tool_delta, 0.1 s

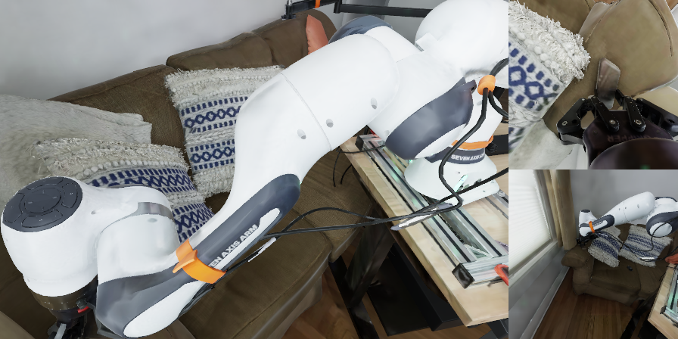R -303 550 208, -25 97 3, -9 1 -100, 47. Camera 844, 0 66 75, 100 0 0

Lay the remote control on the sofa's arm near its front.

R496506497499499500461
